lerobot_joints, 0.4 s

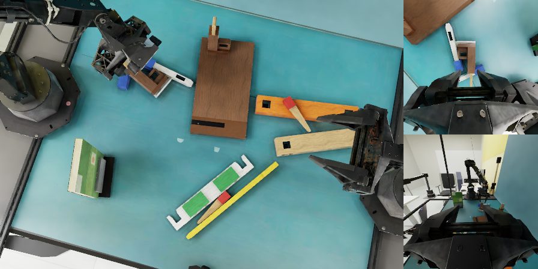R joints 1 -56 69 -2 -13 1, -4 -180 307, -1 100 1, 100 1 3, 65. L joints 40 -13 51 -16 45 73, 130 242 77, -7 -23 -97, -93 37 -2, 44. Camera -206 -21 979, 23 6 -97, 26 -97 0
{"right_j1.pos": 1.0, "right_j2.pos": -55.6, "right_j3.pos": 68.6, "right_j4.pos": -1.7, "right_j5.pos": -13.4, "right_j6.pos": 0.6, "right_grip.pos": 100, "left_j1.pos": 40.1, "left_j2.pos": -13.2, "left_j3.pos": 51.5, "left_j4.pos": -16.3, "left_j5.pos": 44.9, "left_j6.pos": 73.3, "left_grip.pos": 68}

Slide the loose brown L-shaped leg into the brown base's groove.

{"right_j1.pos": 1.0, "right_j2.pos": -55.6, "right_j3.pos": 68.6, "right_j4.pos": -1.7, "right_j5.pos": -13.4, "right_j6.pos": 0.6, "right_grip.pos": 100, "left_j1.pos": 38.4, "left_j2.pos": -10.1, "left_j3.pos": 52.9, "left_j4.pos": -16.8, "left_j5.pos": 41.5, "left_j6.pos": 73.7, "left_grip.pos": 68}
